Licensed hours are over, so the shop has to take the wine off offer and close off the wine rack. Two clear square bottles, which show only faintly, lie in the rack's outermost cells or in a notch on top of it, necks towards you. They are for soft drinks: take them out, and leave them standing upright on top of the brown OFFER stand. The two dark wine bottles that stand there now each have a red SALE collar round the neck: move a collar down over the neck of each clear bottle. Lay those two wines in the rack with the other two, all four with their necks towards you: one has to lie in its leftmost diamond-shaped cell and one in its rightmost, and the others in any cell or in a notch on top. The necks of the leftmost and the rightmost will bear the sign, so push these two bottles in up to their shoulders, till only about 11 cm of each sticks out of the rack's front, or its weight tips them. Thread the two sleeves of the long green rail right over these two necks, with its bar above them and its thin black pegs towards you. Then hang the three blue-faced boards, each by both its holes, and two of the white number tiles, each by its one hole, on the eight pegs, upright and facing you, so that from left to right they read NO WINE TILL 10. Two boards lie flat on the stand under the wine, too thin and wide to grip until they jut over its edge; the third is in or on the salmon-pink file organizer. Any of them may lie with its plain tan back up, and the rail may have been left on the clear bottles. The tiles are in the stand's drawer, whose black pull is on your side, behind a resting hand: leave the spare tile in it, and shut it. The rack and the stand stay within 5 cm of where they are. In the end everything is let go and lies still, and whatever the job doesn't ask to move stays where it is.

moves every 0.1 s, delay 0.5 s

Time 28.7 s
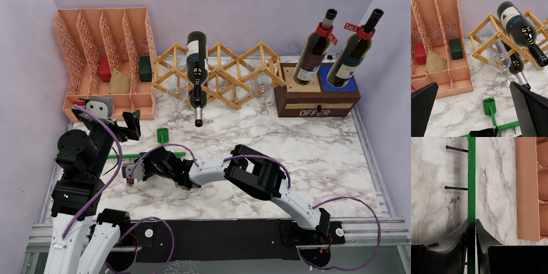C561 R443729361416537539497424565008 L449648357518500598598500482087

R504508499498500498510
R504508499
R503508499
R503508499
R503508499
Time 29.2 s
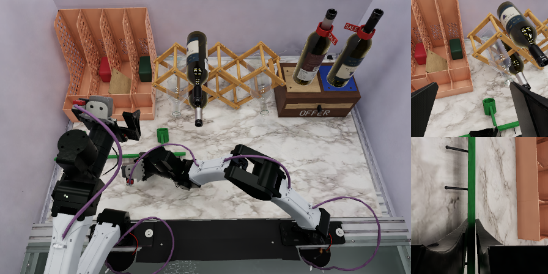C561 R443729361416538539497425566019 L449648357518500598598500482087

R503508499
R503508499
R503508499
R503507499
R503507498
R503507498
R503507498
R503507498
R503507498
R503507498
R503507499
R503507499
R503507498
R503507498
R503507498
R503507498
R503507498
R502507498
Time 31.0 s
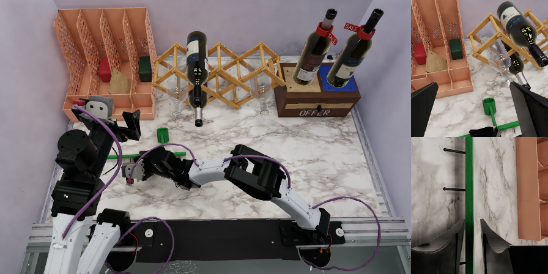C561 R443729360416538539497425566019 L449648357518500598598500482087

R503507498
R503506498
R503506498
R503506498
R503507499
R503507498
R504489495500500501500
R505471492502499503500
R512469485500500502500
R516466479499500501500
R518456475
R518445473501500504500
R522442478503502506505
R525442485504504508505
R540438496503510514511 L499502504502502503500
R555436504501516519507 L497503509503505506500
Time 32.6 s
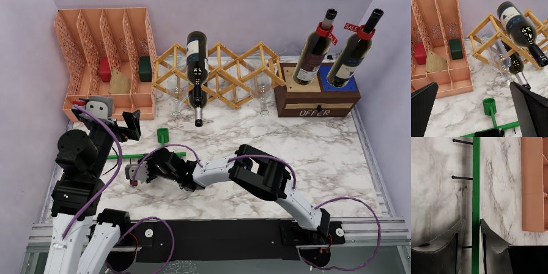C561 R448729356417542537494428569018 L449648357518500598598500482087

R565428509500520524511 L494506521507511513495
R565417514501522529507 L494512532510517520495
R564411517501523533512 L498517541513525526493
R567414520501524533507 L504515543515531530500
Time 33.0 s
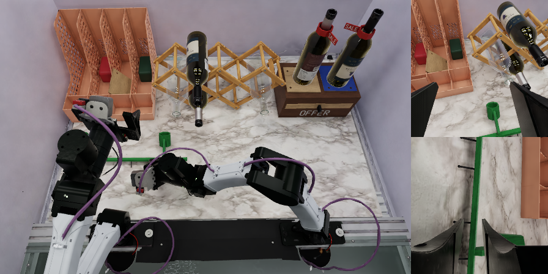C561 R458722348418544537494429570025 L449648357519500598598500481087

R571421519500524531511 L509510538520534532493
R573426517499524530507 L512506533524534534495
R574430515498524529512 L517510524526533534493
R577436514497524526507 L520512518529531534500
